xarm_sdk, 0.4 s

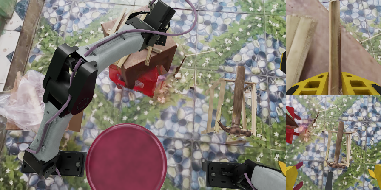R 274 -351 676, 45 1 -90, 3 -100 0, 94. L 500 -6 403, 57 -9 -81, -15 -99 1, 14. Camera 66 -5 1090, 26 4 -97, 7 -100 -2
right.set_servo_cartesian([273.9, -351.3, 676.1, 180.0, -26.4, 1.5])
right.set_gripper_position(850)
left.set_servo_cartesian([500.0, -5.7, 402.6, 179.6, -35.5, -8.4])
left.set_gripper_position(128)

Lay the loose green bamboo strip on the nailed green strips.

left.set_servo_cartesian([494.9, 29.4, 468.7, 180.0, -35.4, -6.7])
left.set_gripper_position(0)
